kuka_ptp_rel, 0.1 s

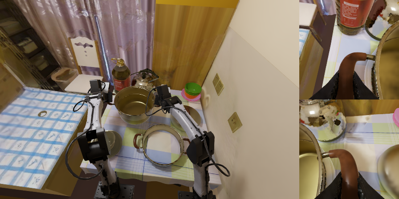R joints 30 119 119 -43 17 25, 515 11 240, 75 9 -66, 1 -99 -13, 17. L joints 21 105 102 -39 14 10, 494 375 249, 75 3 -66, 6 -100 2, 17. Camera -99 53 870, 69 4 -72, 9 -100 3

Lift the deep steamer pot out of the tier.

R: PTP_REL {A1 0.05, A2 -0.52, A3 -2.93, A4 2.89, A5 -0.11, A6 0.09}
R: GRIP(0.0)
L: PTP_REL {A1 0.08, A2 -0.30, A3 -2.59, A4 2.58, A5 0.02, A6 -0.01}
L: GRIP(0.4)
